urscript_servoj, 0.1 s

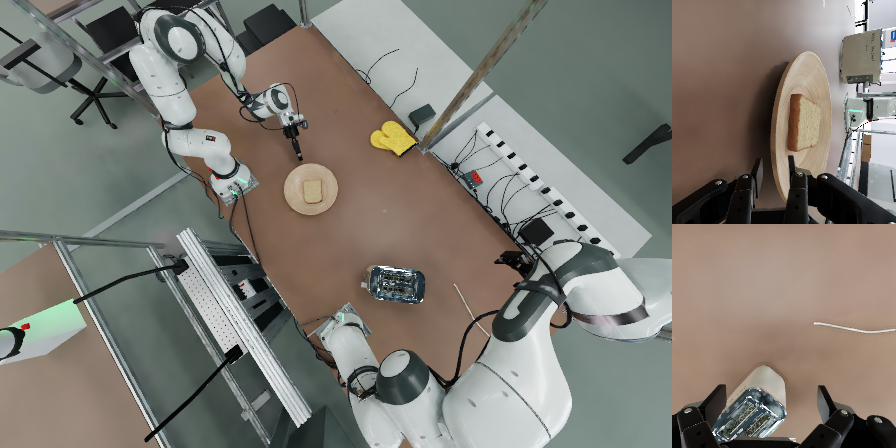R joints -2 6 -4 -88 0 90 -2, 572 -581 432, -5 0 -100, -7 -100 0, 89. L joints 47 27 -40 -143 -44 125 63, 346 363 64, -28 -81 -51, -17 -48 86, 30. Camera 160 -191 1094, 11 13 -99, 79 -62 1
servoj([-0.0276, 0.0965, -0.0730, -1.5314, 0.0076, 1.5699, -0.0271]) # right
rq_move(0) # right
servoj([0.8229, 0.4728, -0.7017, -2.4981, -0.7642, 2.1789, 1.0990]) # left
rq_move(169) # left

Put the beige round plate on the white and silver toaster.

servoj([0.7862, 0.5159, -0.7295, -2.5268, -0.8166, 2.2828, 1.1100]) # left
rq_move(170) # left
